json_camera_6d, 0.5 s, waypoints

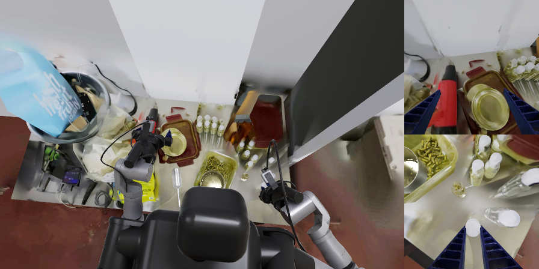R 276 228 1157, -24 -12 96, 86 -48 15, 23. L -194 -27 1145, 18 -58 80, 98 21 -6, 103. Camera 1293, 1 -31 -95
{"right": {"position": [0.276, 0.228, 1.157], "rotation": [-0.449, -0.867, -0.215, 0.862, -0.484, 0.153], "gripper": 0.023}, "left": {"position": [-0.194, -0.027, 1.145], "rotation": [0.132, -0.789, -0.600, 0.975, 0.211, -0.064], "gripper": 0.103}}

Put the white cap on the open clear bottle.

{"right": {"position": [0.222, 0.202, 1.172], "rotation": [-0.565, -0.772, -0.291, 0.757, -0.625, 0.189], "gripper": 0.000}, "left": {"position": [-0.194, -0.027, 1.145], "rotation": [0.132, -0.789, -0.600, 0.975, 0.211, -0.064], "gripper": 0.103}}
